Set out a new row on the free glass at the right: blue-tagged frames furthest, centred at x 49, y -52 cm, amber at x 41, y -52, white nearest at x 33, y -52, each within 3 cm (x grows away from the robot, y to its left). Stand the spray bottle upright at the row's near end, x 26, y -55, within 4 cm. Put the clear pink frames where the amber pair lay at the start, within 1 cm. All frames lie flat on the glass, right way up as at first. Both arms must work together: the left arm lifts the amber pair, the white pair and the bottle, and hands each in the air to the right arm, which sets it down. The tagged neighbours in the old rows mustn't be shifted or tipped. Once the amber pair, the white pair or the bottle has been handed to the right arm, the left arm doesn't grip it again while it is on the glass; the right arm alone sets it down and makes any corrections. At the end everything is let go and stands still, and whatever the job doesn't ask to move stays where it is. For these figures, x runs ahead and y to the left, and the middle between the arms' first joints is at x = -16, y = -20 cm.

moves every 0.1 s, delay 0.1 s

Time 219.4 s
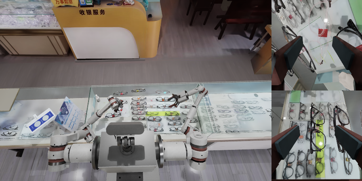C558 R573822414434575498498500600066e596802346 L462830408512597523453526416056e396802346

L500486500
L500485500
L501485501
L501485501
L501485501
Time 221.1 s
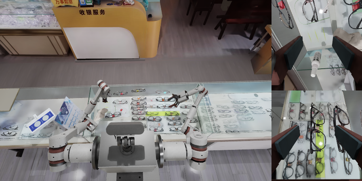C558 R573822414434575498498500600066e596802346 L434808420499599517476516404056e397790359

hold
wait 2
L491499506499497500500e500498502
L469497520496492500500e499491507
L446497530493486500500e497485513
L437496530491484499500e497481515
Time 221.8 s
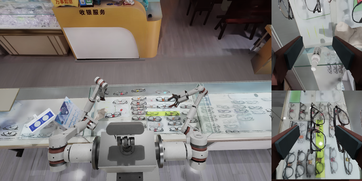C558 R573822414434575498498500600066e596802346 L425807425498599512485512402056e397788361

L445498521490486497500e498482514
L465499511493491496500e499487509
L486499504497497498500e499495504
L497500500
hold
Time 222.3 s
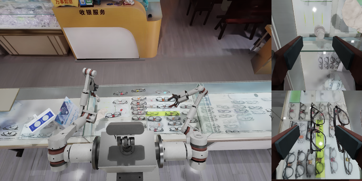C558 R573822414434575498498500600066e596802346 L405807433500600500502500400056e395782365

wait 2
L502519499e500511491
L506554496e499529476
L506562491e498533471
L503534492e499518483
L501508497
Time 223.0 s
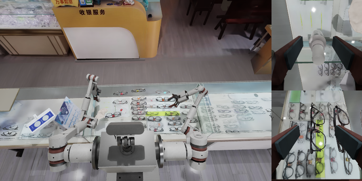C558 R573822414434575498498500600066e596802346 L407824430500600499501499400056e395790359

hold
hold
hold
L499500500501499500460
L499500500501499500460
L500499501500500500460
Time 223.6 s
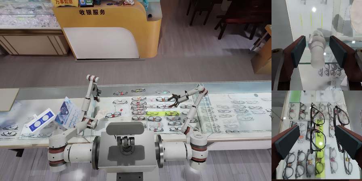C558 R573822414434575498498500600066e596802346 L407825431500600500501500400039e396790358

L500500500500500500470
L500500500500500500471
L500501500500500500471
L500494500
L500488500
L500487500
